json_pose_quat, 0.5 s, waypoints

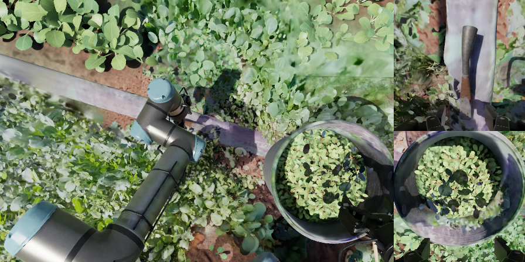R 378 -368 527, 49 -1 -87, 1 100 -1, 88. L 607 75 97, -15 -19 -97, 96 -27 -10, 56. Camera 461 -5 1225, 9 3 -100, 3 -100 -3
{"right": {"position": [0.378, -0.368, 0.527], "rotation": [0.255, 0.002, 0.967, -0.004], "gripper": 0.088}, "left": {"position": [0.607, 0.075, 0.097], "rotation": [0.028, 0.789, 0.602, -0.118], "gripper": 0.056}}

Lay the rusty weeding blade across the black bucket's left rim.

{"left": {"position": [0.616, 0.113, 0.058], "rotation": [-0.031, 0.797, 0.603, -0.020], "gripper": 0.033}}
